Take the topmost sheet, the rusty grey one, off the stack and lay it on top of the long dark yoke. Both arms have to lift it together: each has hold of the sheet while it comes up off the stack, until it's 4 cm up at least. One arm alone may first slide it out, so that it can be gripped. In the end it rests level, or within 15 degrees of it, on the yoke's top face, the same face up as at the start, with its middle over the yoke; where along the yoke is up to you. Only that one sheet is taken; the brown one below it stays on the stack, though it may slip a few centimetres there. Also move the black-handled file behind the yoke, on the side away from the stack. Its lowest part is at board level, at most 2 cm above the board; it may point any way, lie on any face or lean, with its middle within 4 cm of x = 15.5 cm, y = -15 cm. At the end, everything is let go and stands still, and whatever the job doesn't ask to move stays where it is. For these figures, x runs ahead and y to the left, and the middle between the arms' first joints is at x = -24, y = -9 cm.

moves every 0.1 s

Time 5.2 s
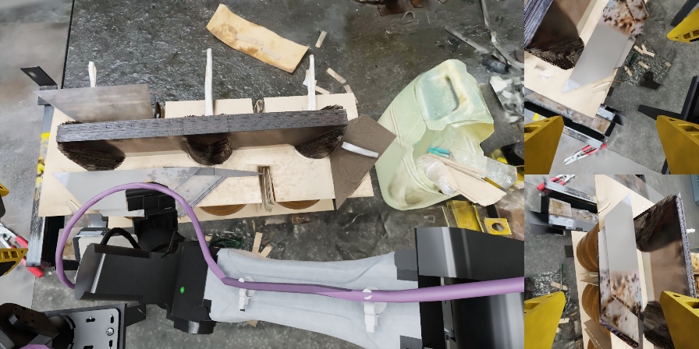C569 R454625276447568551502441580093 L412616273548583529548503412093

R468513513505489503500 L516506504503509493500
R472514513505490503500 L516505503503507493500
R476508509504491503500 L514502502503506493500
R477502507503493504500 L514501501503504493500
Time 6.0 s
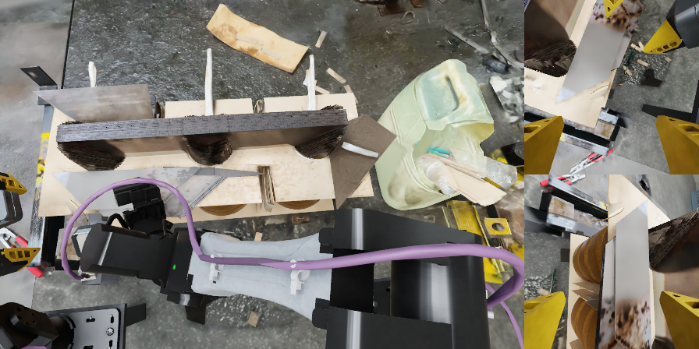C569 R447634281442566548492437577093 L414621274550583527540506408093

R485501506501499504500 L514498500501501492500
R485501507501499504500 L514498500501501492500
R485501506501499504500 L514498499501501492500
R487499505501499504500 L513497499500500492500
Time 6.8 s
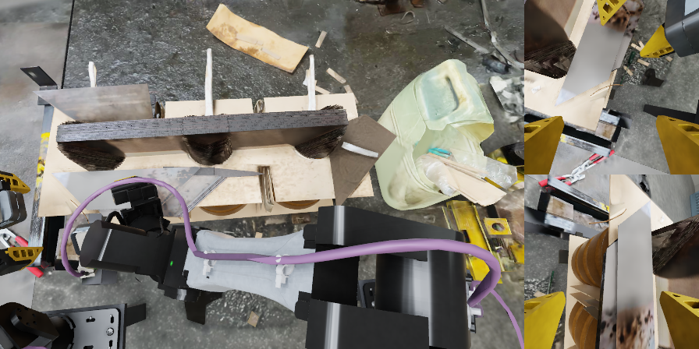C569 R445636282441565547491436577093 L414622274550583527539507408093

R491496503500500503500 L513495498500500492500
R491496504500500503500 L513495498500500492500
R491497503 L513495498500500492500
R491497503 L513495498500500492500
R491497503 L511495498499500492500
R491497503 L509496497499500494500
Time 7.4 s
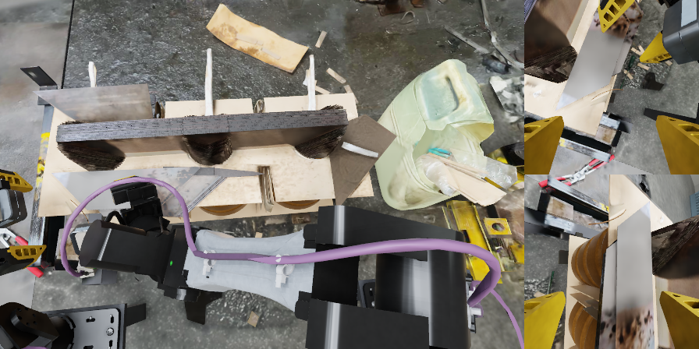C569 R444636282441565547491436577093 L416621275552580528539506408093

R491497503 L507497496498500495500
R493497503 L506497496498500497500
R496498502 L505498496498500497500
R498499501 L505498496498500497500
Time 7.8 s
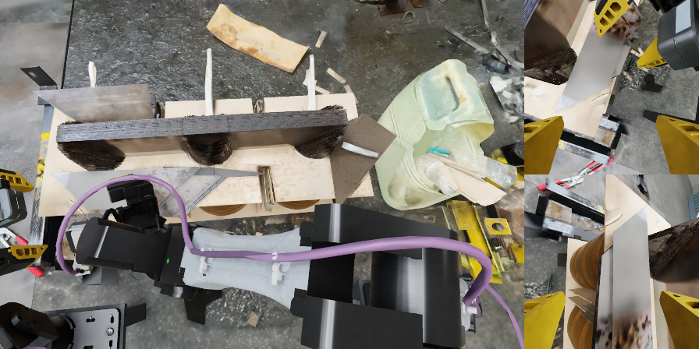C569 R443636282440564547492436577093 L416621275553580528539506408093

L505498496498500497500
L504498496498500497500
L504498496498500498500
L504498496498500498500
L504498496498500498500
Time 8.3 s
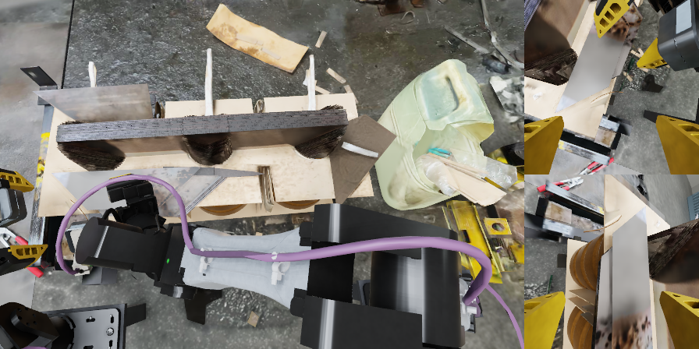C569 R443635282440564547493436577093 L416621275554580528539506408093

L504498496498500498500
L504498496498500498500
L504499496
L503499497
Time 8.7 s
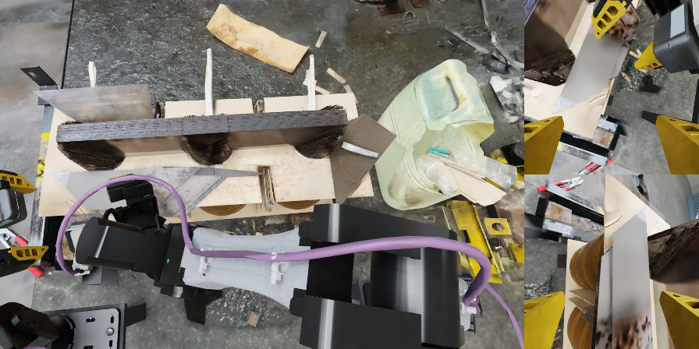C569 R443636282440564547493436577093 L417621275554579527539505408093

L502499498
L501499499
hold
hold
R499510504
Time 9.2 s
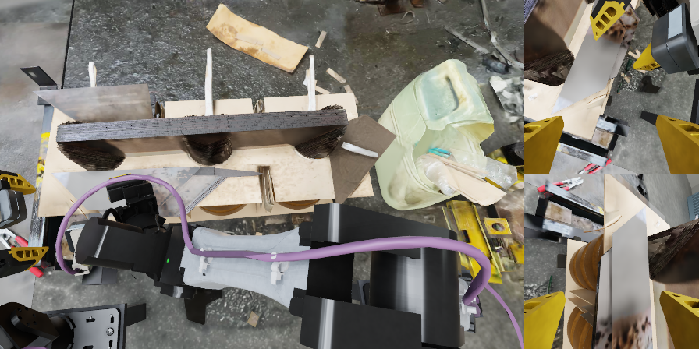C569 R442636282439564547493436577093 L417621274555579527539504408093

R498521509
R498524508
R499522505
R498515500
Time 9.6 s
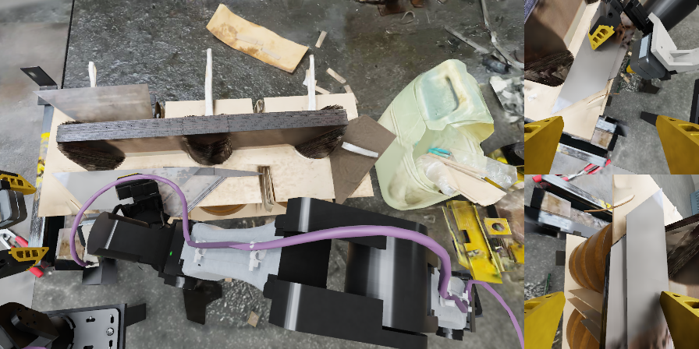C569 R442643285441565548493437577093 L417621274555579527539504408093

R497512498
R500516497
R502520497
R505519496499499497500
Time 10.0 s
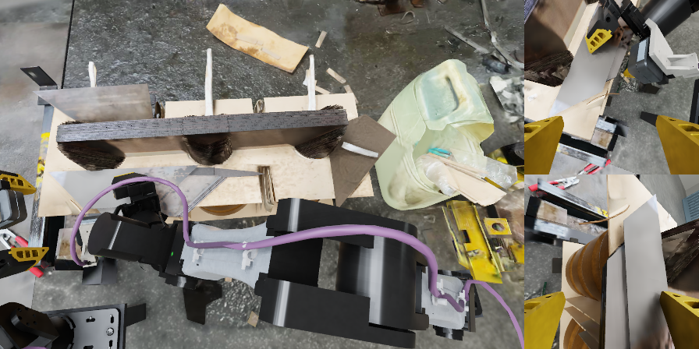C569 R440643286437560549496435576093 L417621274555579527539504408093

R507519495499499496500
R512519487499499494500
R516519479498499494500
R517519480498499494500
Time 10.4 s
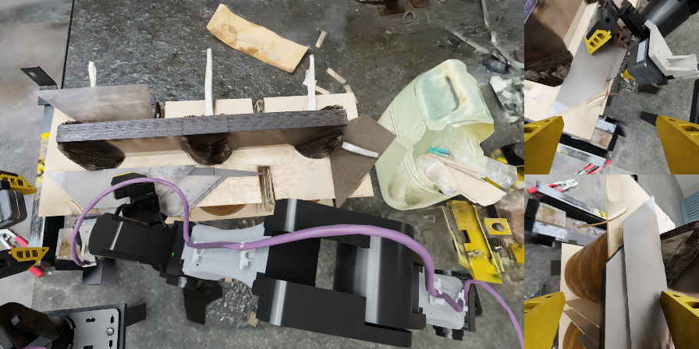C569 R439643286436559549498434576093 L417621274555579527539504408093

R519519475498499493500
R520519471498498492500
R522519469497498492500
R522519473497498492500
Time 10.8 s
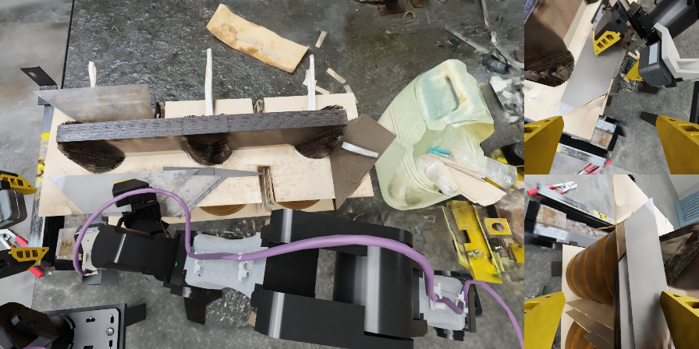C569 R440643283435557551499433574094 L417621274555579527539504408093

R522519474496498491500
R522518474496498491500
R523518473496498490500
R524518472496497490500
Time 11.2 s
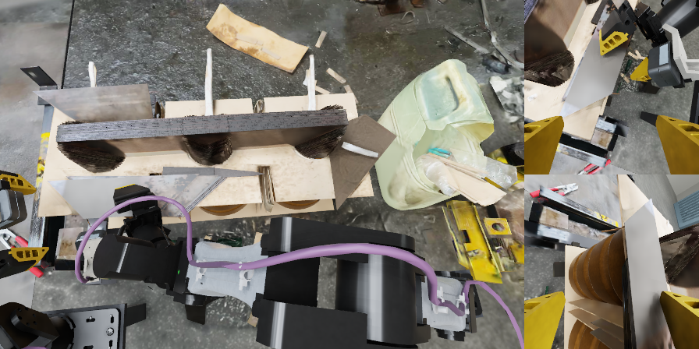C569 R441643280435556551499433574094 L417621274555579527539504408093

R524518472496497490500
R523518474495497490500
R522518478495498490500
R521518480495498490500
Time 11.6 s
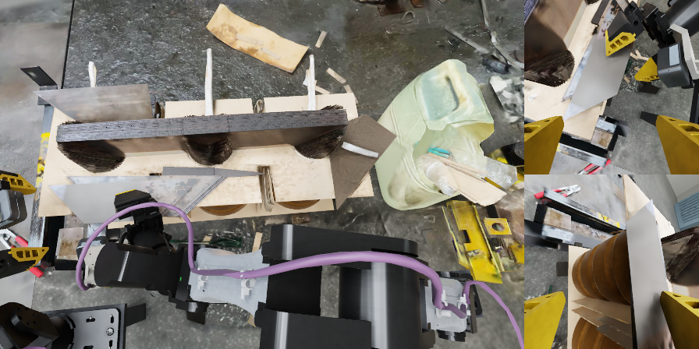C569 R441643278434556550499433574094 L417621274555579527539504408093

R521518481496498490500
R521518481496498490500
R521518481496498490500
R521518481496498490500
R521518481496498490500
R521518481496498490500
R520518484496498490500
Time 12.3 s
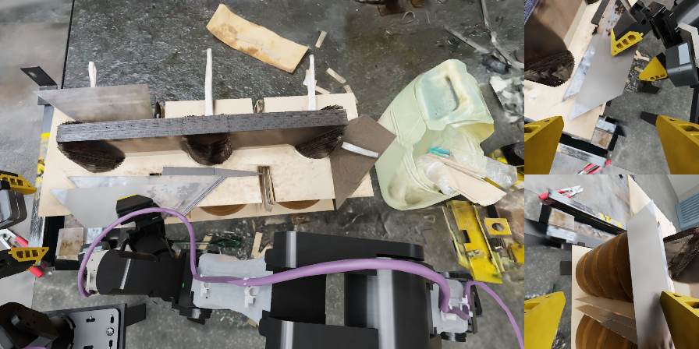C569 R443643275434557550498433574094 L417621274555579527539504408093

R516517491497498491500
R514517496497499491500
R513517497497499492500
R512517497498499492500
R509509498498499492500
R506501499498499492500
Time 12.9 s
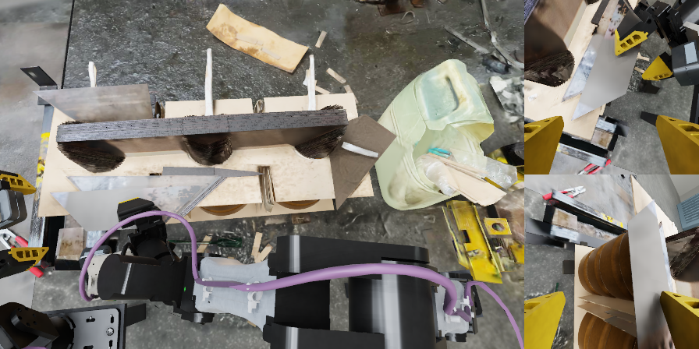C569 R443643274435558549497434575094 L417621274555579527539504408093

R507486497491499492500
R506472496484499493500
R504472498485500495500
R501460503483501499500 L504502501500503500500
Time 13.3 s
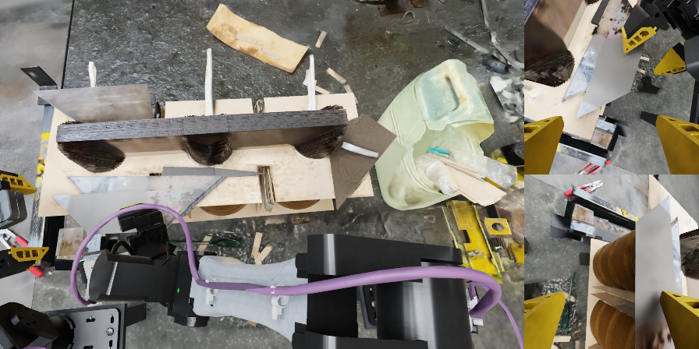C569 R447642269440571538488445583094 L417621274555579527539504408093

R498449508482502503500 L509505502501505500500
R495448512485503505500 L509505502501505500500
R499443519484504507500 L513509503501508500500
R505446522481503507500 L515512506503510501500
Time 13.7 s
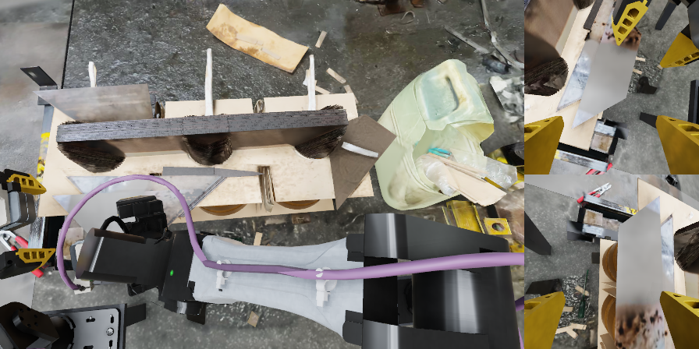C569 R450633270442578526489461592094 L421621274558579522532503405093

R514455528479503505500 L519515508503513501500
R515461531479502506500 L517516508503512501500
R509466525484501507500 L511515509503508501500
R504476517486500507500 L509516508503507501500
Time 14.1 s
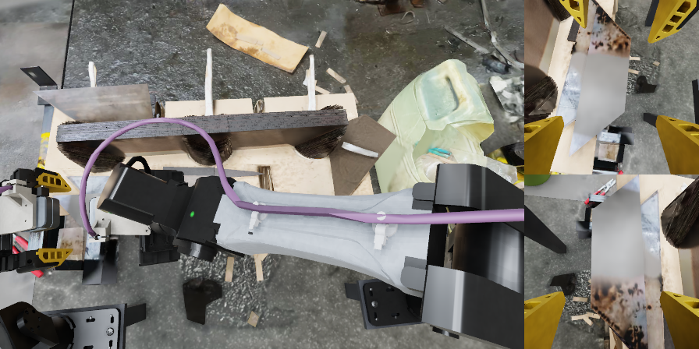C569 R457629279444582511493482598094 L427624275560579516519506402093

R501483513487499507500 L508516508503506501500
R499486512489499507500 L508515508502507500500
R499487514491500507500 L507514507502505500500
R497490514495501506500 L504513507502504500500
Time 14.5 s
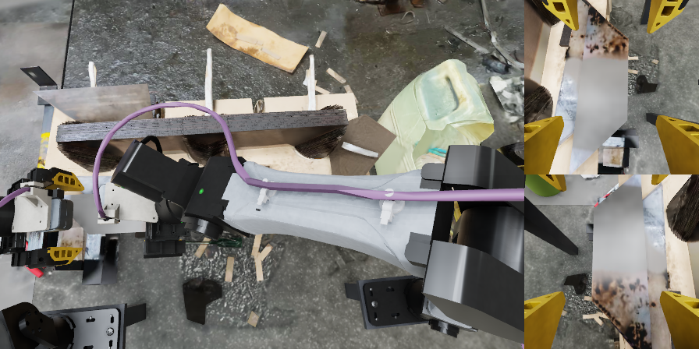C569 R458629279443582500493494600094 L430627276561578513512507401093

R496494511498500505500 L503512505502503501500
R496497509500500505500 L502511505501503501500
R496500510501500504500 L502512504501504501500
R494501512502501505500 L502512504501504500500
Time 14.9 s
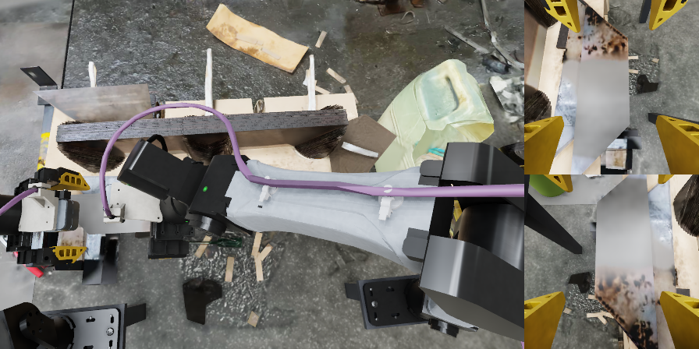C569 R460630278444583497492498600094 L431629277561578512509508401093

R491497514503501506500 L501511503
R491496515503501506500 L500509503
R491495515503501505500 L500507503
R491495515503501505500 L500507503
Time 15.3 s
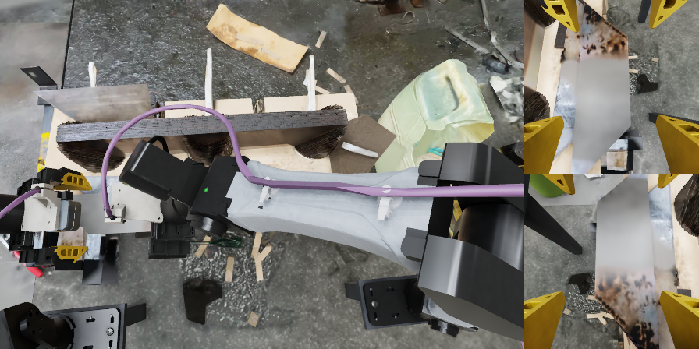C569 R460630278443582497492498600094 L431629277561578511508508401093

R491495515503501505500 L500507503
R491495515503501505500 L500507502
R491495515503501505500 L500507502
R491495515503501505500 L500507502
R492496513503501505500 L500506502
R493496510502500504500 L500506502
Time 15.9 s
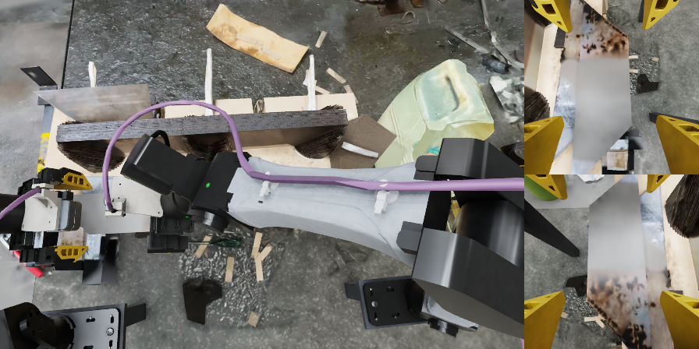C569 R459630281441581499494497600094 L431630277561578511508509401093

R494495505502500503500 L500505502
R496496502 L501505502
R496497502 L501505501
R497497502 L501504501
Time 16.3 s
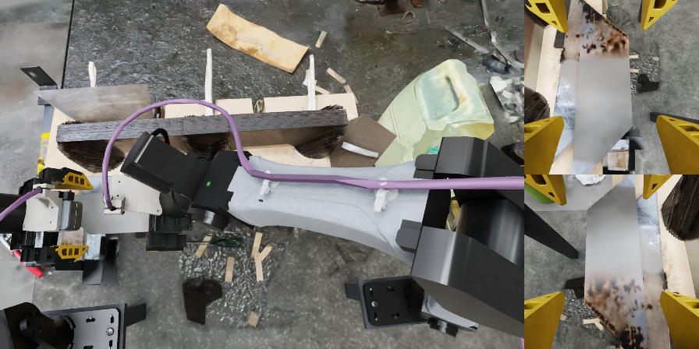C569 R458630281440580499494496600094 L431630277561578511507509401093

R497497502 L500504501
R497498502 L500504501
R497498502 L500504501
R497498502 L500504501
R497498502 L500504501
R498498502 L500504501
R498498501 L500503501
R498498501 L500502501
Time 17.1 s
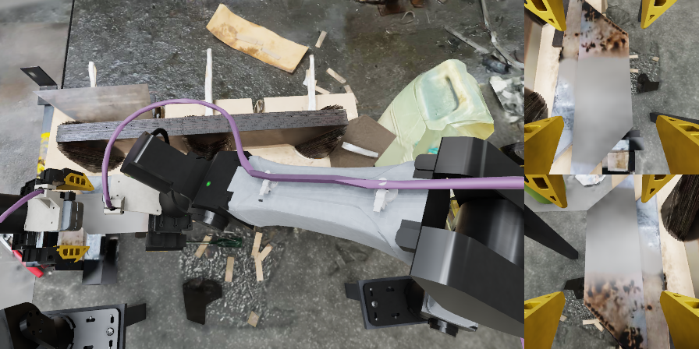C569 R458630282440580500494496600094 L431631277561578511507509401093

R498498501
R498498501
R498498501
R498498501
R499501501 L501502501498500500500
R499504500 L501504503497500500500
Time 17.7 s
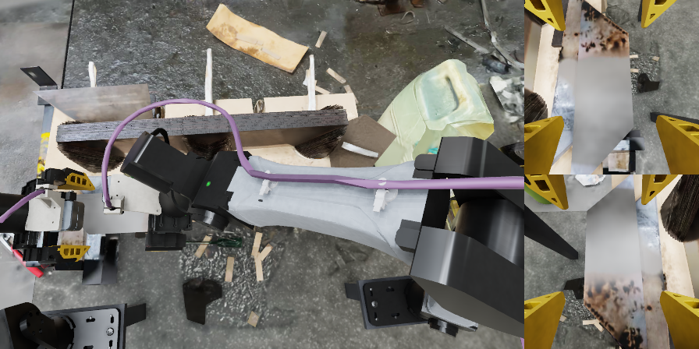C569 R457630282439579500494496600094 L432631277561578510506508401093

R500507500 L500505505496500500500
R501510499500499499500 L498504507496499501500
R503510498 L497501509497498501500
R503511498500499499500 L495500512500498502500
